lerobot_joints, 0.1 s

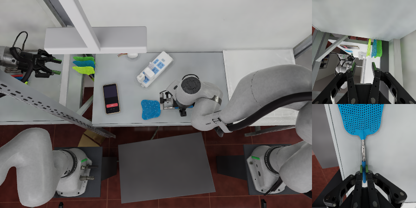R joints 35 21 20 -138 -17 156 -22, 273 -64 295, 0 0 -100, 100 6 0, 12. L joints -79 -53 107 -130 1 121 -74, 450 529 415, 0 -83 -56, 99 8 -13, 59. Camera 19 66 1364, 25 0 -97, -2 -100 0
{"right_j1.pos": 34.6, "right_j2.pos": 20.6, "right_j3.pos": 19.6, "right_j4.pos": -137.7, "right_j5.pos": -17.1, "right_j6.pos": 156.4, "right_j7.pos": -22.4, "right_grip.pos": 13, "left_j1.pos": -79.0, "left_j2.pos": -53.3, "left_j3.pos": 106.9, "left_j4.pos": -130.1, "left_j5.pos": 1.1, "left_j6.pos": 120.5, "left_j7.pos": -74.4, "left_grip.pos": 65}

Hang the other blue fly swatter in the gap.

{"right_j1.pos": 33.6, "right_j2.pos": 18.6, "right_j3.pos": 20.9, "right_j4.pos": -138.1, "right_j5.pos": -15.5, "right_j6.pos": 154.8, "right_j7.pos": -23.6, "right_grip.pos": 0, "left_j1.pos": -78.2, "left_j2.pos": -54.0, "left_j3.pos": 109.8, "left_j4.pos": -129.9, "left_j5.pos": -7.0, "left_j6.pos": 115.7, "left_j7.pos": -83.6, "left_grip.pos": 64}
